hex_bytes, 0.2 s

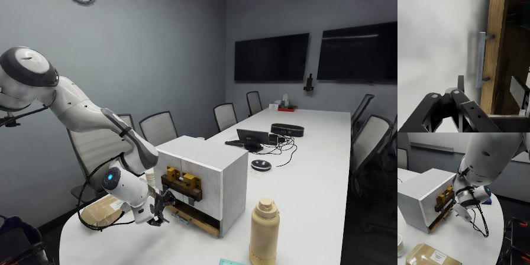R -135 567 673, 40 79 47, 48 -61 62, 61. Camera 664, -1 30 95, 100 3 0

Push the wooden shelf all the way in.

7FD7FC7FC800800800516
